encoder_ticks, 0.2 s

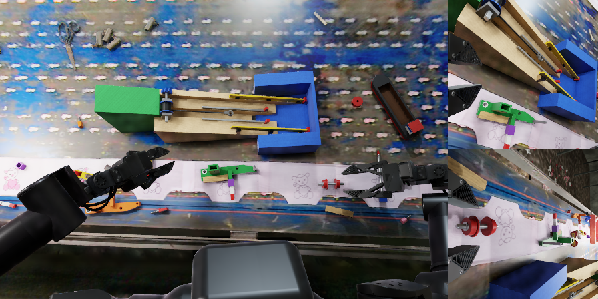R joints -6 -44 9 -57 -18 -35 93, 308 -314 43, -3 86 -50, 100 3 -1, 52. L joints -75 99 -92 -144 50 31 -13, 352 222 191, 43 -48 -76, -87 -44 -21, 27. Camera 153 -7 1102, 24 7 -97, 1 -100 -7
1984,1545,2152,1397,1840,1650,3107,52,1190,3174,997,414,2616,2401,1895,27

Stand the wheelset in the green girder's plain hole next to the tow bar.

1984,1545,2153,1397,1840,1649,3106,51,1238,3398,885,406,2635,2170,1872,27
